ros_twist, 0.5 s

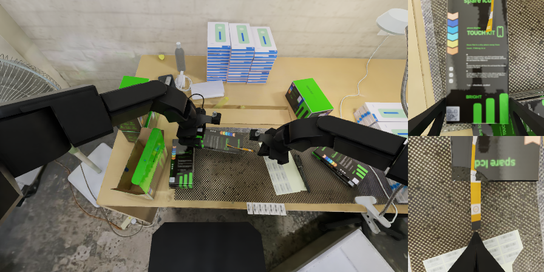R 471 -178 75, 7 37 -93, 98 -18 0, 0. L 524 29 106, -6 -40 -91, -99 17 -1, 78. Base. Camera 217 23 647, 50 -1 -87, 0 -100 1

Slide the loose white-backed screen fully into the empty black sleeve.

right_twist: {linear: {x: 0.004, y: 0.040, z: -0.003}, angular: {x: -0.02, y: -0.01, z: 0.01}}
right_gripper: {position: 0.000}
left_twist: {linear: {x: 0.000, y: 0.000, z: 0.000}, angular: {x: 0.00, y: 0.00, z: 0.00}}
left_gripper: {position: 0.060}
cmd_vel: {linear: {x: 0.000, y: 0.000}, angular: {z: 0.000}}
